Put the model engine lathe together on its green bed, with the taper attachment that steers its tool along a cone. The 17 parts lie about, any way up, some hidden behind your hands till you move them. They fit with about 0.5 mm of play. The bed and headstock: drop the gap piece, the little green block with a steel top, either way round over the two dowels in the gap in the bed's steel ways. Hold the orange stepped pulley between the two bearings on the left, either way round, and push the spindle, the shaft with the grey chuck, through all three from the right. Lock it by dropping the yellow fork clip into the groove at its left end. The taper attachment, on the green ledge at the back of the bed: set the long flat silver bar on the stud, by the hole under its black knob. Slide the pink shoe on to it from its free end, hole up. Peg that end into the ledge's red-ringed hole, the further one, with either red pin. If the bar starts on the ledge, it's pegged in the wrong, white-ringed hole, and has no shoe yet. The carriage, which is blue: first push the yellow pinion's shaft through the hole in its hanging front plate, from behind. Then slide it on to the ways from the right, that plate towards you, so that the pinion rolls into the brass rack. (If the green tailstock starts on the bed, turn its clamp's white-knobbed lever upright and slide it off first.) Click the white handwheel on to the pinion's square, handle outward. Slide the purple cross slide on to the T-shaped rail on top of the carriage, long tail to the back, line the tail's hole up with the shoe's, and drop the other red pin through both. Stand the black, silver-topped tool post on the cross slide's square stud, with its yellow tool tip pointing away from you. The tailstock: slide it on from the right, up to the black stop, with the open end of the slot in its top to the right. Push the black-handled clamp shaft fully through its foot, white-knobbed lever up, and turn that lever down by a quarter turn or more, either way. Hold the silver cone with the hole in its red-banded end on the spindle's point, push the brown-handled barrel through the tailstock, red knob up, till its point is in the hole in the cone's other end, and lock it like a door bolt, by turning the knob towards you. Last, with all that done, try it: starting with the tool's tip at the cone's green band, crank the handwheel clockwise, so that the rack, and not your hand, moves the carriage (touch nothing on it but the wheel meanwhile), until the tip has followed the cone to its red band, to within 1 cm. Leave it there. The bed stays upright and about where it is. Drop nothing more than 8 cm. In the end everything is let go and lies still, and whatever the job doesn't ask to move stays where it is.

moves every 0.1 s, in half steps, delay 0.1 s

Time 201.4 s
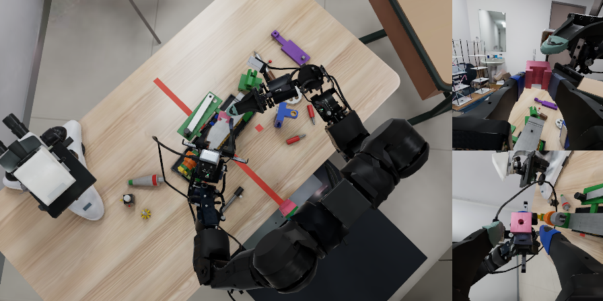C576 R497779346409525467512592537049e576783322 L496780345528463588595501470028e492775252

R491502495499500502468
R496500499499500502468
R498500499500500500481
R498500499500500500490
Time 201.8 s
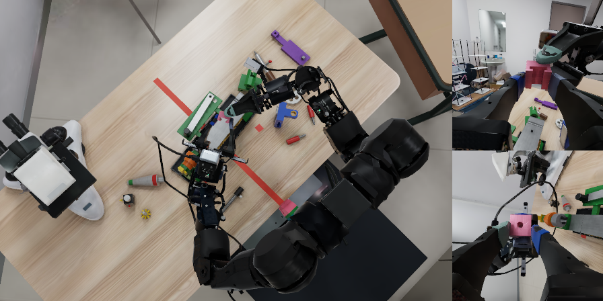C576 R496780345409524467511592537028e576783322 L496780345528463588595501470028e492775252

R498500499500500500490
R498500499500500500490
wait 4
L500500500500500500518
L499500502500500500518
L499500502500500500513
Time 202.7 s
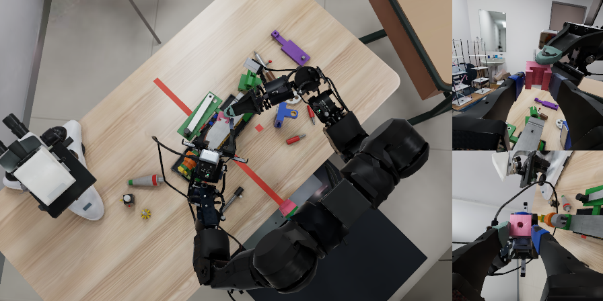C576 R496780345409524467511592537028e576783322 L496779345528462588595501470043e491775252

hold
L492502478
L487502459
L478500441494496501500
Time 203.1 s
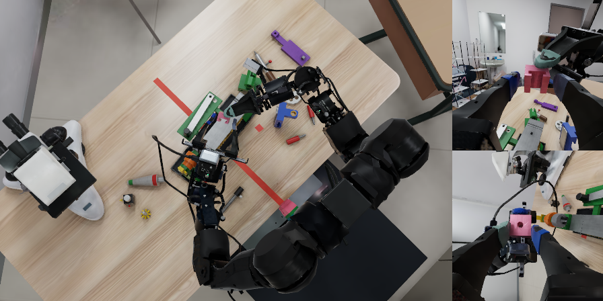C576 R496780345409524467511592537028e576783322 L495779342528461588595501470044e491774249

L476498437490494500500
R497498516508502496490 L473494432484492500500
R494496533518504491490 L473496432480488502500
R491492544523504490490 L473496432478488502500
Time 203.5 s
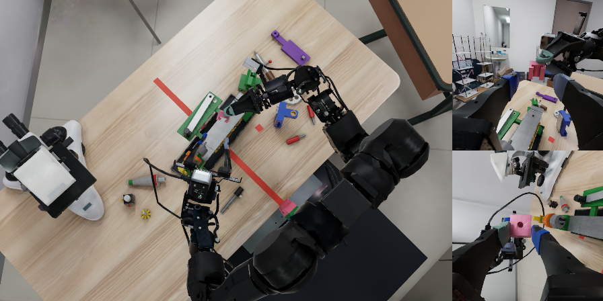C576 R496780347409527469513591540028e575782323 L490778331524468592597499474044e489768238

R491502544523504490490 L474504433478488502500
R492512542523504490490 L473510432476488504500
R491518539523504490490 L473514432475488503500
R494510523515502494490 L484508459486492502500
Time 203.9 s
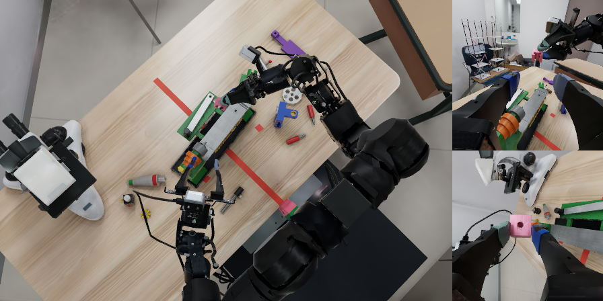C576 R494782356411539478522581555028e574781329 L483779316515486598599497485044e487754225

R495514522513502493490 L484514459486492502500
R493524528519502492490 L479520447482488501500
R494530533523504490490 L470526432475486503500
R493532531522504489490 L473530435476488501500
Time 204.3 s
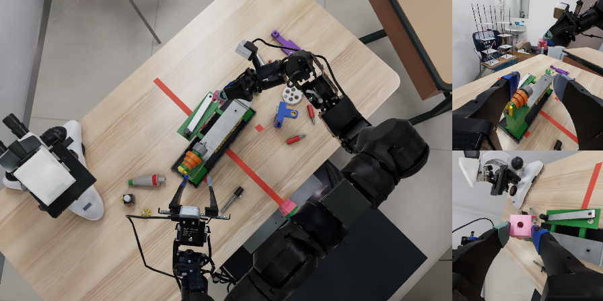C576 R493785360412545483526574562028e574780331 L479781308509496600600497491044e486745221

R493532528522504489490 L475538436476488501500
R494532526522504489490 L475544436476488501500
R497520516515502494490 L484530459483492502500
R497522516515502494490 L484534462483492502500
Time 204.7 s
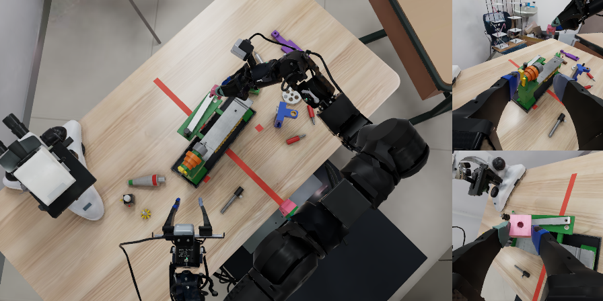C576 R491791365415553494533562572028e573779333 L473788295500512599600498500044e484735219

R497530520519502492490 L481544454480488502500
R495538522520502488490 L475554442475486503500
R497524513513502493490 L484534462484492500500
R495530516519504492490 L494514482494496501500
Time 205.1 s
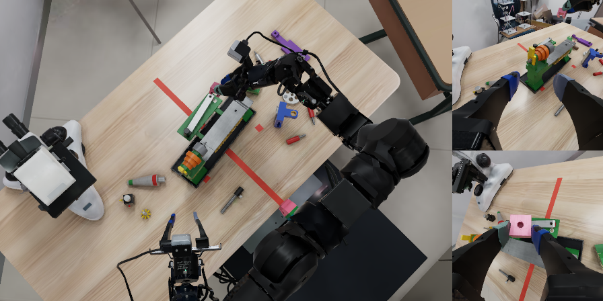C576 R491797369418558502538551578028e573779333 L470795287493523597600499507044e484734219

R496548525527504488490 L499504494
R495562522531504484490 L501506496
R497564520531504484490 L500504497
R494558513527504486490 L498504496
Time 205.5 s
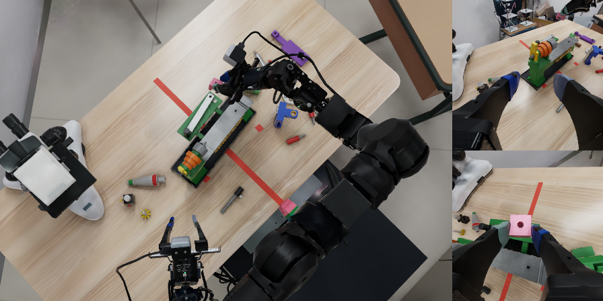C576 R490807375424562519544528585028e573779333 L470795287493523597600500508044e484733219

R497552510523504488490 L500502497
R497540507519502489490
R497526503511502493490
R497522500508502496490
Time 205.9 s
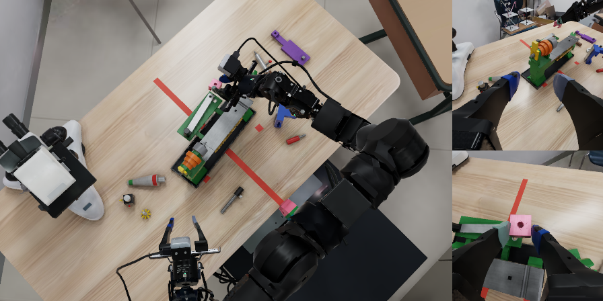C576 R490815377430565529548514587028e572779332 L470796287492523597600500508044e484733219

R496518505510502498490
R499522502509500495490
R499518502509500495490
R497514503508502496490
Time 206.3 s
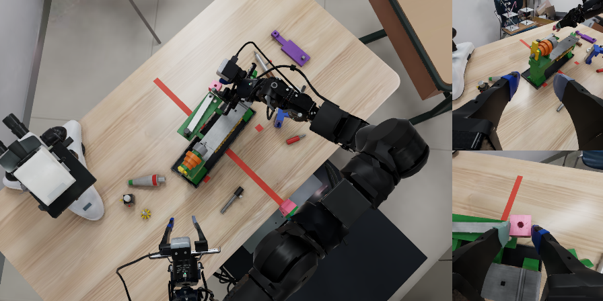C576 R490819378432565534549506587028e571779332 L470796287492523597600500508044e484733219

R496514505508502496490
R496514505508502496490
R496510502
R497504500
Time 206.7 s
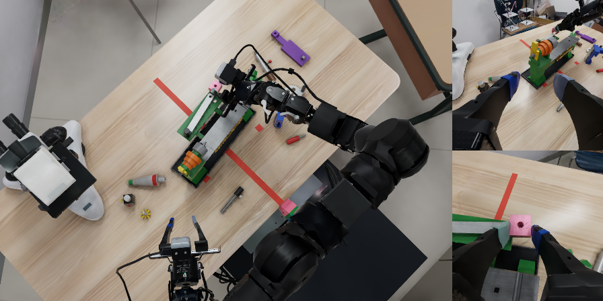C576 R489821379434564538551502586028e570779332 L470796287492523597600500508044e484733219

Re504496508
hold
hold
hold
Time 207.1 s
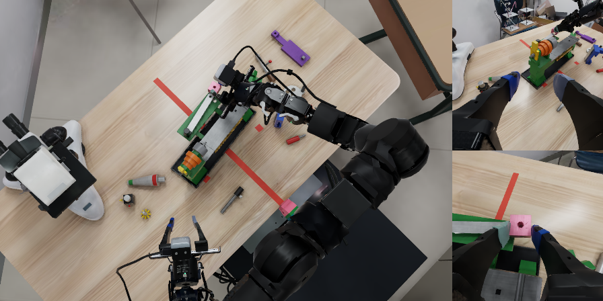C576 R489822378433564538550501586028e570779332 L470796287492523597600500508044e484733219

hold
R500498500
R501498498503502500490
R503498497
R499498494
R499498492
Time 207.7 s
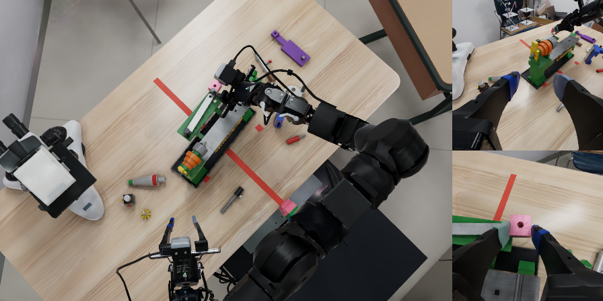C576 R489821379434564539552500586028e571779332 L470796287492523597600500508044e484733219

R496500489
R496502489
R496504489
R496504492
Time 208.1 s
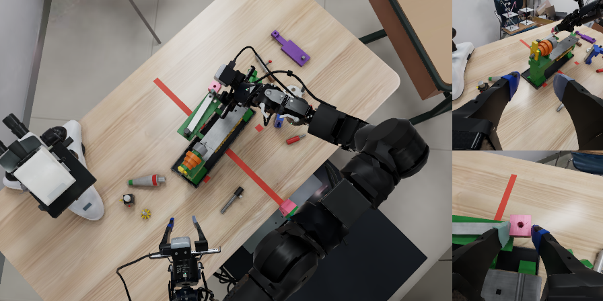C576 R489821378434564540552500586028e571779332 L470796287492523597600500508044e484733219

R496504492
R498504493
R498506493
R498504490
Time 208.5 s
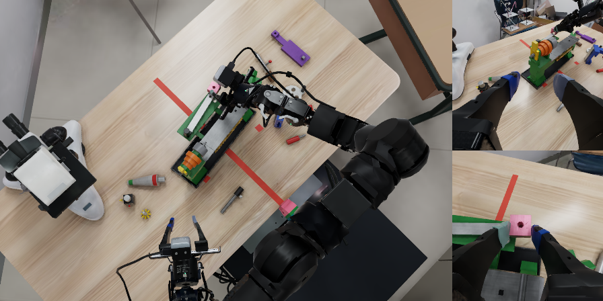C576 R488821378434563540552500586028e570779332 L470796287492523597600500508044e484733219

R494502488
R494502488e502498507
R496502489e504498508
R496502489
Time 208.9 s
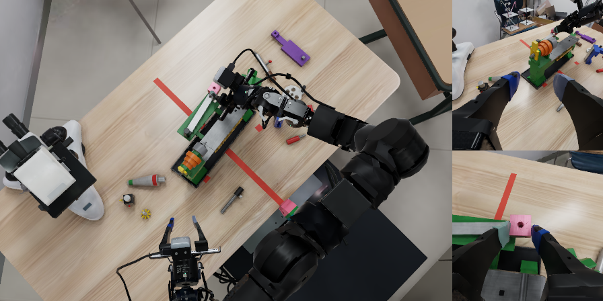C576 R489822377435564541553499585028e571779332 L470796287492523597600500508044e484733219

R496500492
R497498495
R497498495
R498498496
hold
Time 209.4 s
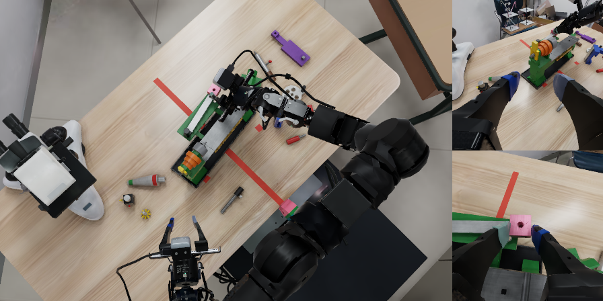C576 R488822377435564540552500586028e571779332 L470796287492523597600500508044e484733219

hold
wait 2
R497500497
R495498493
R493500489
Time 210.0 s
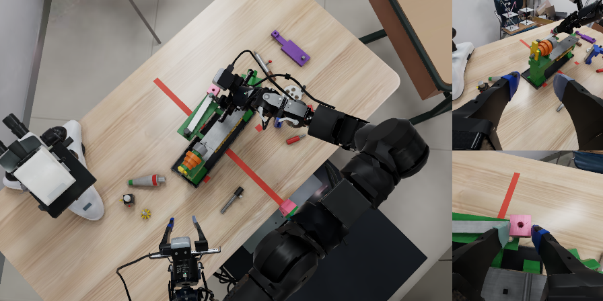C576 R488822376434564539551500586028e571779332 L470796287492523597600500508044e484733219

R490498487
R488500483
R488500483
R490500484
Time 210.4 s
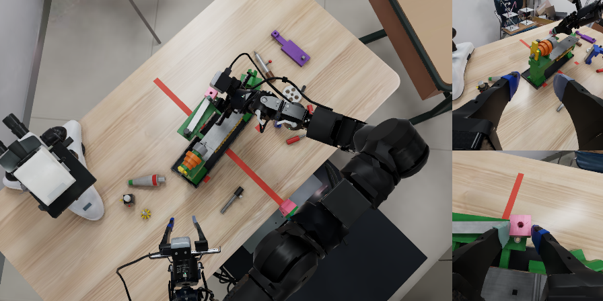C576 R486822374434564539551500586028e570779331 L470796287492523597600500508044e484733219

R490500484
R489500481
R489500481e497498503
R488498480e498498506
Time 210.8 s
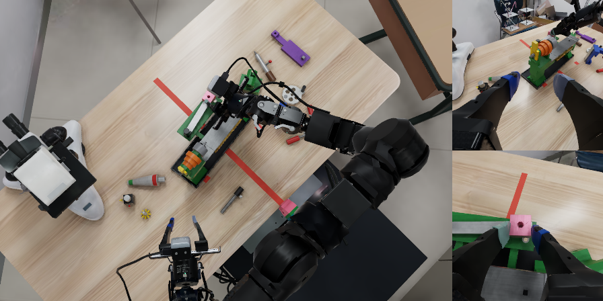C576 R484822370435565540552500585028e569779330 L470796287492523597600500508044e484733219

R487496484
R490496490
R490498487
R487498484
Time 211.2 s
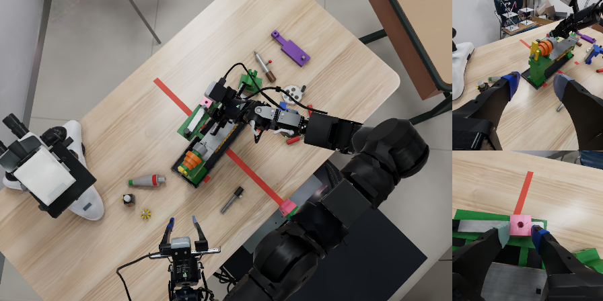C576 R483822367434564539551500586028e568779330 L470796287492523597600500508044e484733219

R488498486
R493500489
R492500488
R490500484e497496507
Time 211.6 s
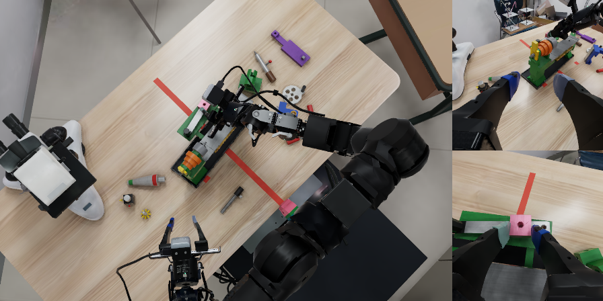C576 R482822366435564541552499585028e567779330 L470796287492523597600500508044e484733219

R490500484e497496510
R492498491
R492498494
R492500494
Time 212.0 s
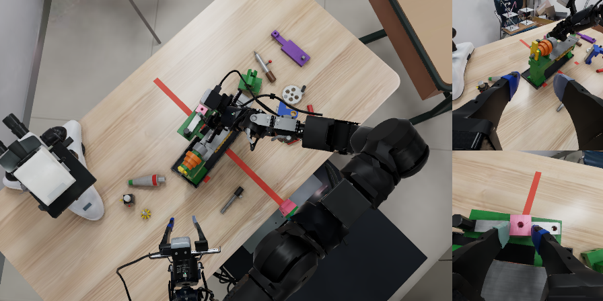C576 R480822362434565539551500586028e567779330 L470796287492523597600500508044e484733219

R494498498
R497498500
R497498503
hold
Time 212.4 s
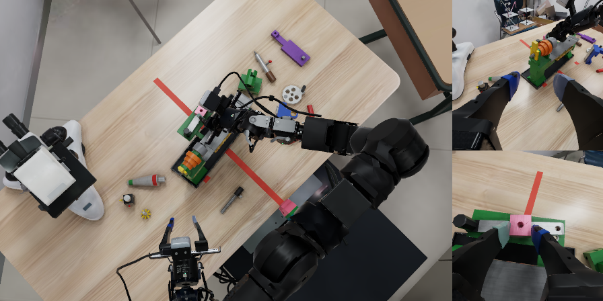C576 R480822361434564539551500586028e566779330 L470796287492523597600500508044e484733219

R497498503
hold
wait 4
R500500500500500500518
R501500498500500500518
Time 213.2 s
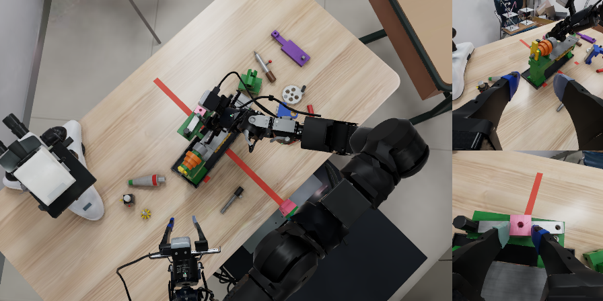C576 R479822362434564540551500586032e566779330 L470796287492523597600500508044e484733219

R501500498498500499512
R504504498
R516490490
R529476483
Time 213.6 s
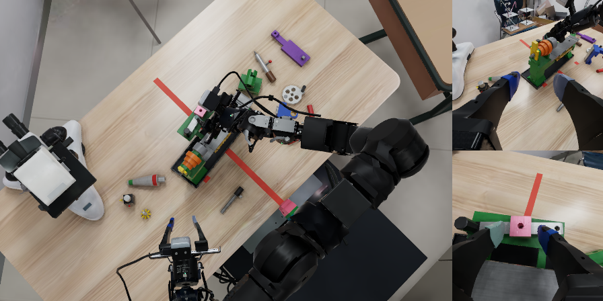C576 R479820361434564539551500586044e568779330 L470796287492523597600500508044e484733219

R540468479498500499506
R546470478497500497506
R557474477489500491500
R569478478484502485500
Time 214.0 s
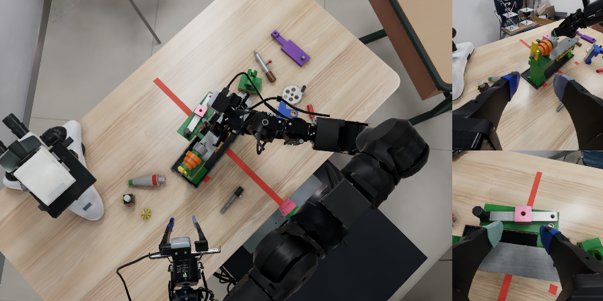C576 R488814356436567537551502586049e575780330 L470796287492523597600500508044e484733219

R573478482483504483500
R545484492489502491500
R547492499489502491500
R565496499484504485500e537498496
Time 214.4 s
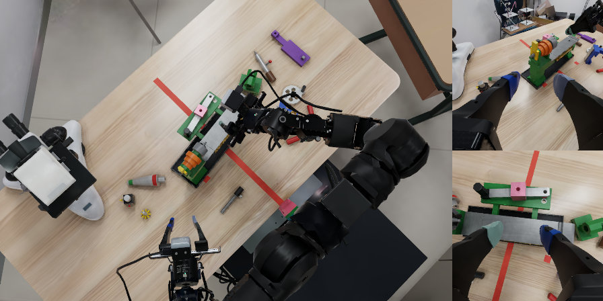C576 R498811354443576531553505585049e582780332 L470796287492523597600500508044e484733219

R581494501483504483500e543498494
R548496500489504491500
R550502504492506491500
R565504506490508487500
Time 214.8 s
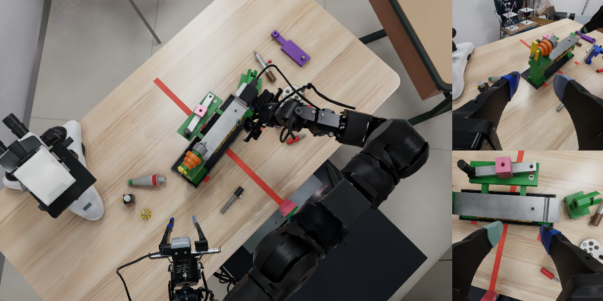C576 R509810354450582526555508583049e588779332 L470796287492523597600500508044e484733219

R582504512488512483500
R553502507492508488500
R551506507493508489500e523498488
R562510509490510487500e527496486
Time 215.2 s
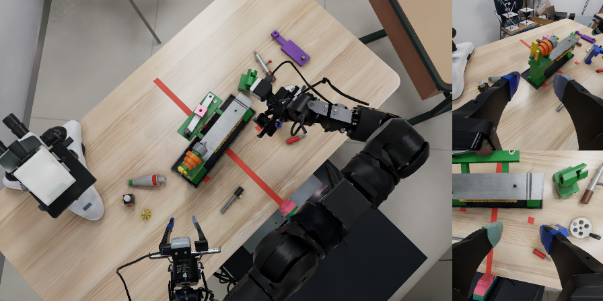C576 R521811356459588524561507579049e594777333 L470796287492523597600500508044e484733219

R577514513487514484500
R551508507493508489500
R551510510488512486500
R562514512481516482500
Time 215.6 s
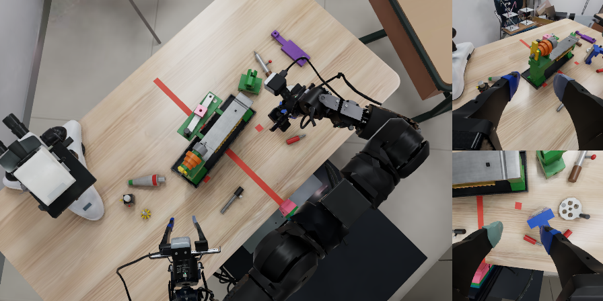C576 R532813357469593518567508573049e599776331 L470796287492523597600500508044e484733219

R550510517487514487500
R552514516484516485500
R558520514475520483500
R566524523475524480500
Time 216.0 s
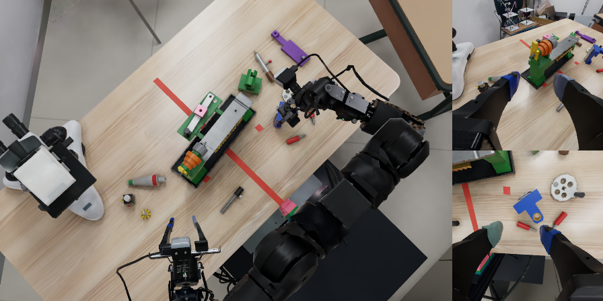C576 R543816360481598508576509564049e601774333 L470796287492523597600500508044e484733219

R565524524476524478500e515476530
R562524524475522480500e514472534
R566526530476522478500
R561536529477524481500
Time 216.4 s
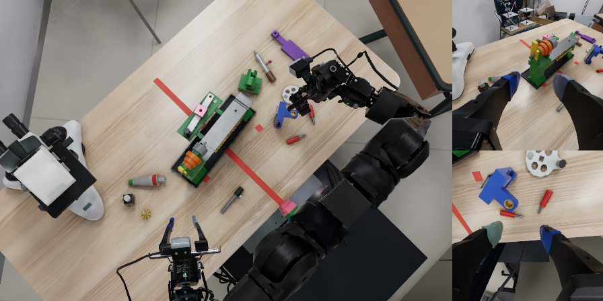C576 R555821365495600494586508550049e603770338 L470796287492523597600500508044e484733219

R556542529477526484500
R537528522485518490500e497484523
R519532518486516492500e485488529
R515540520486516489500
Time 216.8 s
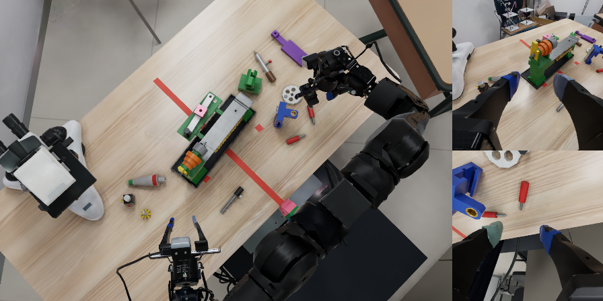C576 R562828368500598482592506538049e601769341 L470796287492523597600500508044e484733219

R512542520486518489500
R501524508491510495500
R491518505493506497500
R485518503493508497500e471494520
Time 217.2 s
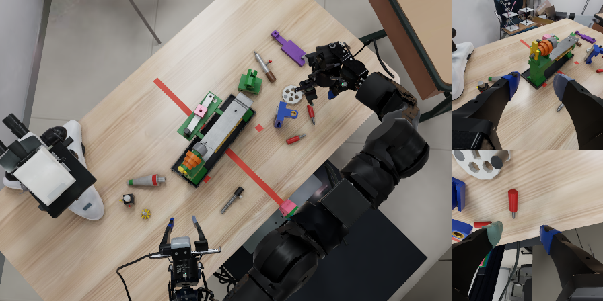C576 R564834371504597474596503529049e595769344 L470796287492523597600500508044e484733219

R482518501493508497500e469494519
R489512504494506495500
R489512504495506496500
R489512501495504496500
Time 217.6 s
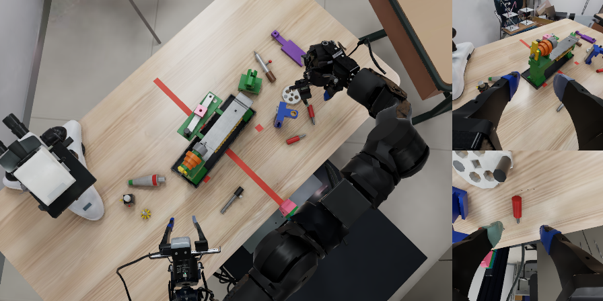C576 R561838372506595470597502524049e589769347 L470796287492523597600500508044e484733219

R490512500494504498500
R489512501494506498500
R492508501497504497500
R494502501
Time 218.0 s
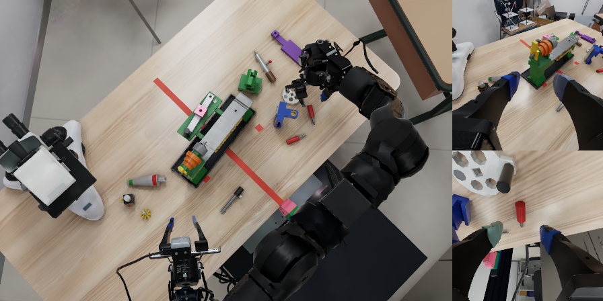C576 R560840372507594466598501521049e584769348 L470796287492523597600500508044e484733219

Re502494507
hold
R506500502
R503500503
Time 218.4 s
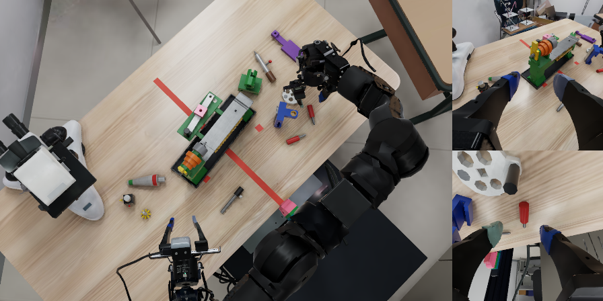C576 R559840371507594466598501522049e583768349 L470796287492523597600500508044e484733219

hold
hold
hold
hold
hold
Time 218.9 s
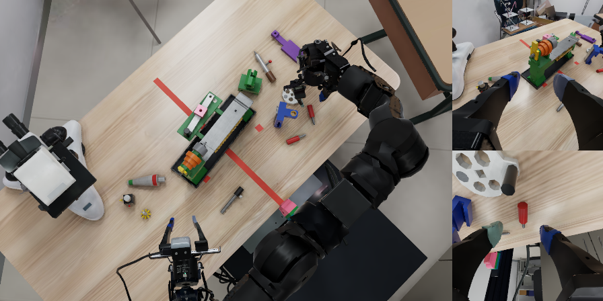C576 R559840372507594466598500521049e583768349 L470796287492523597600500508044e484733219

R502514494499502502474
R503524487499504502474
R503524484497502500486
R498522483
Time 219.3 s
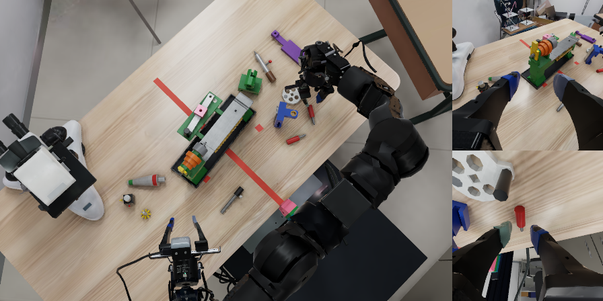C576 R560843372506594467598500520025e583769349 L470796287492523597600500508044e484733219

R500520487
R499518489
R498510490
R498510490
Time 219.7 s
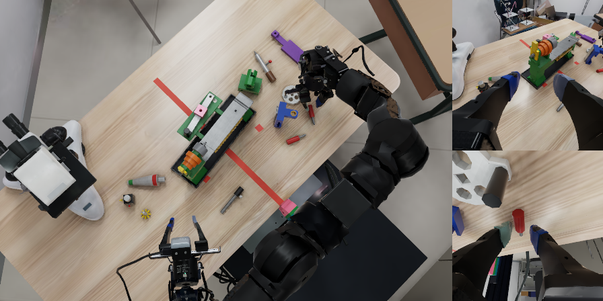C576 R561846370506594466598500520024e582770348 L470796287492523597600500508044e484733219

R496512492
R499516489
R498514490
R498508493499500502483
